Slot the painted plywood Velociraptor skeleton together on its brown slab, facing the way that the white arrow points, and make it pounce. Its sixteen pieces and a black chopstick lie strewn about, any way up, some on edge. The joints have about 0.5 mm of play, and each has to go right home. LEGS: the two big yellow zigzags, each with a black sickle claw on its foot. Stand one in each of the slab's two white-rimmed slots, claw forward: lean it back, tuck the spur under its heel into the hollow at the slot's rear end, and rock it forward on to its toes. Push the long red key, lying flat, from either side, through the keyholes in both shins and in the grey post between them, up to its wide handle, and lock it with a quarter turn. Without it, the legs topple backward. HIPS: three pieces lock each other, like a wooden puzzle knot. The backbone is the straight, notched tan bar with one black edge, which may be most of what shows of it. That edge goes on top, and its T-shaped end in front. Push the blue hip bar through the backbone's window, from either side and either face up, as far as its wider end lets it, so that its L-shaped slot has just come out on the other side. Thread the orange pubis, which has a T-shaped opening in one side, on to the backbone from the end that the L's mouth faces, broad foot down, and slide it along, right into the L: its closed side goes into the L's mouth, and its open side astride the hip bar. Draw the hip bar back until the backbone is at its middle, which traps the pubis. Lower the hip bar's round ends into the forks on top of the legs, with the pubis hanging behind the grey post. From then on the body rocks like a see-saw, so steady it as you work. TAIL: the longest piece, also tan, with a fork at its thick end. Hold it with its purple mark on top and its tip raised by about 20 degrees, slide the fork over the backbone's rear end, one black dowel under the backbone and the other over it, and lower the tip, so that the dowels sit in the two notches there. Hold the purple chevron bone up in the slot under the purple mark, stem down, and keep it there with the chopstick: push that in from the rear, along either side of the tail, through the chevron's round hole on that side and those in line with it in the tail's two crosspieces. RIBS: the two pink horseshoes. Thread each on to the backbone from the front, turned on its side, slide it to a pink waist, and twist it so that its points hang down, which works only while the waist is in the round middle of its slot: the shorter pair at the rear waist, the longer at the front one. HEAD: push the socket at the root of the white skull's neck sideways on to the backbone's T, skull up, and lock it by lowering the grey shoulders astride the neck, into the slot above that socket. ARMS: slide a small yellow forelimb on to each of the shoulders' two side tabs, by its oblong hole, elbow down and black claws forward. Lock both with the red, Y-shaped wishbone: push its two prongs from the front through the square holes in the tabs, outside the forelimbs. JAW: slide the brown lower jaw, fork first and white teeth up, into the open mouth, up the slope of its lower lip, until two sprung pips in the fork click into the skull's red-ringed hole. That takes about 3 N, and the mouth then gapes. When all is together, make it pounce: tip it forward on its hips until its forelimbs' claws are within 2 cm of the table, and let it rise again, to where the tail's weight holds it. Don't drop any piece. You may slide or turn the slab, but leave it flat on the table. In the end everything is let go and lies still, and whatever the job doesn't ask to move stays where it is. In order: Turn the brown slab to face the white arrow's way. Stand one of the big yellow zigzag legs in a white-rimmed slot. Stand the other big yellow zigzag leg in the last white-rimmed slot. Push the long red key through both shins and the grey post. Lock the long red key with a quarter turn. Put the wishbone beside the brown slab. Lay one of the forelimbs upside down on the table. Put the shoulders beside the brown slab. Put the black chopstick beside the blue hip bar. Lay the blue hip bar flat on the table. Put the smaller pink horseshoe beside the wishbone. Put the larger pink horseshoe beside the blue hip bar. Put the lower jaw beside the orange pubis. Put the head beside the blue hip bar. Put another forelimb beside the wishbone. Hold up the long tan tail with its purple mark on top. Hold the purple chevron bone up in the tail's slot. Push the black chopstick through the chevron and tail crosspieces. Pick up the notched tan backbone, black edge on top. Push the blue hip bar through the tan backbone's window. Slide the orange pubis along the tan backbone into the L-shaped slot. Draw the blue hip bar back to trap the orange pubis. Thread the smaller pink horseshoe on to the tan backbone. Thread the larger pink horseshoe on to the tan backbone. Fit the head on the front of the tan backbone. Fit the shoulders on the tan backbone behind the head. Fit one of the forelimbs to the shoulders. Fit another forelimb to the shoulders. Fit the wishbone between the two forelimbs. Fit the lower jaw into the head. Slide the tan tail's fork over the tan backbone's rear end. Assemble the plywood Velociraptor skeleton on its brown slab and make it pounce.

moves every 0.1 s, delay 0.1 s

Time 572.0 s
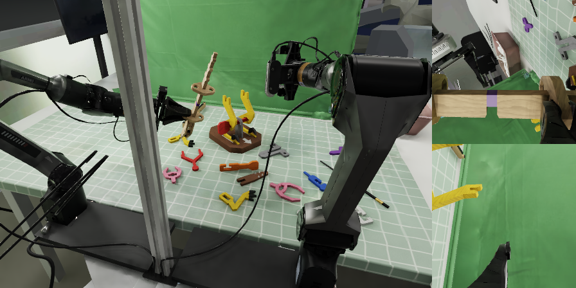C533 R542561447469522593498402522082 L482583416594528519468590530008

R534513527497514489500 L492504514518500508492
R531513524497513490500 L492504514517500507492
R531516523496513489500 L493503514517501508492
R533518522494513489500 L493503516518501508492
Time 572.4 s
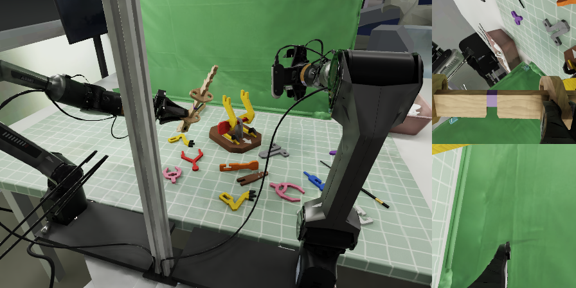C533 R553566455485527595490404526082 L479585419592531523462581545008

R529516519494511490500 L494503514516501507492
R530519517493511489500 L495503515517501508492
R531522516492511488500 L496503516517502508492
R527519514492510489500 L496504515515502507492
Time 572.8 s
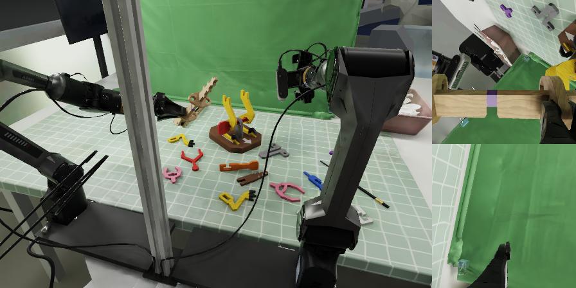C533 R563572460501535594484407534082 L478585422591532527458569559008

R529521512491511489500 L496505516516502508492
R531522512490512489500 L496504517517503509492
R525519510492509490500 L497503515515502507492
R527521508490509489500 L496503516516502508492
